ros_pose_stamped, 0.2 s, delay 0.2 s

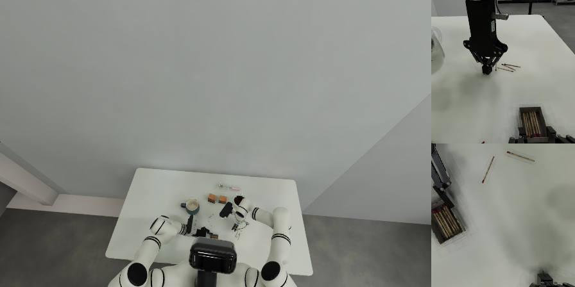R 312 -182 8, 0 0 -100, 83 -56 0, 1. L 251 -17 16, -6 -78 -62, -100 8 1, 31. Camera -43 -13 1319, 62 -3 -79, -1 -100 3
right_pose: {position: {x: 0.3122, y: -0.1817, z: 0.0079}, orientation: {x: -0.884, y: -0.468, z: 0.000, w: 0.001}}
right_gripper: {position: 0.0010}
left_pose: {position: {x: 0.2514, y: -0.0170, z: 0.0157}, orientation: {x: 0.612, y: -0.660, z: 0.295, w: 0.322}}
left_gripper: {position: 0.0314}

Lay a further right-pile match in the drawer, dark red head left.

right_pose: {position: {x: 0.3046, y: -0.1656, z: 0.0281}, orientation: {x: -0.956, y: -0.294, z: 0.000, w: -0.004}}
right_gripper: {position: 0.0004}
left_pose: {position: {x: 0.2514, y: -0.0170, z: 0.0157}, orientation: {x: 0.611, y: -0.660, z: 0.295, w: 0.323}}
left_gripper: {position: 0.0298}
